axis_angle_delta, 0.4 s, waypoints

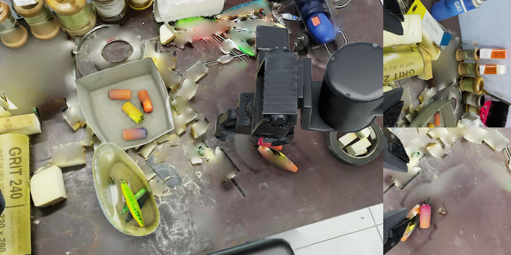R 332 -159 79, 3 2 -100, -36 -93 -2, 60. L 374 331 144, 79 -22 -57, -26 -96 0, 82. Camera 167 -3 767, 30 -8 -95, -26 -97 0

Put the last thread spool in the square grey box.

right position: -2.6 -4.7 -1.1; rotation: -0.32 0.54 -0.78 2.7; gripper: 6.4
